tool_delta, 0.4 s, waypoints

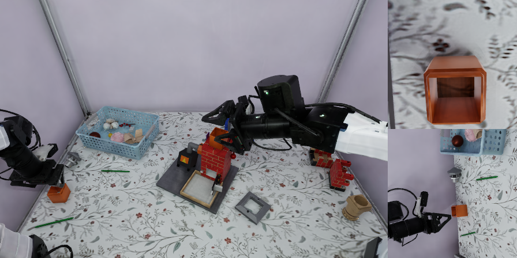R 47 370 444, -80 42 43, 45 89 -4, 73. L -461 581 433, -1 99 17, 100 1 1, 85. Camera 678, 0 64 77, 100 1 0

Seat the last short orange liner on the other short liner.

R490460534505461535501 L500500500500500500501
